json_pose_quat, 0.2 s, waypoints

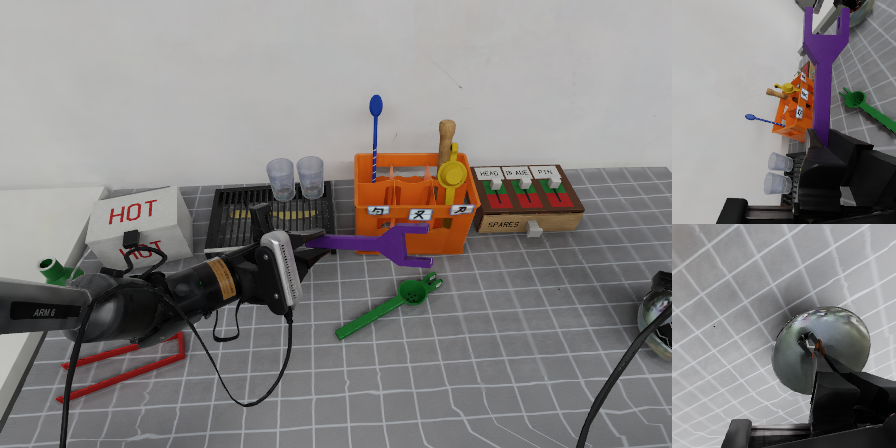R 277 -443 65, 2 -8 -100, -46 -88 6, 3. L 356 73 162, 59 -77 -26, -53 -12 -84, 18. Camera 11 35 589, 66 2 -75, 0 -100 -3
{"right": {"position": [0.277, -0.443, 0.065], "rotation": [0.036, 0.970, -0.238, 0.021], "gripper": 0.003}, "left": {"position": [0.356, 0.073, 0.162], "rotation": [0.041, -0.439, 0.660, -0.608], "gripper": 0.018}}

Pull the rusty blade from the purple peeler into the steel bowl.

{"right": {"position": [0.279, -0.445, 0.057], "rotation": [0.038, 0.969, -0.243, 0.025], "gripper": 0.000}, "left": {"position": [0.354, 0.071, 0.162], "rotation": [0.041, -0.439, 0.662, -0.607], "gripper": 0.000}}
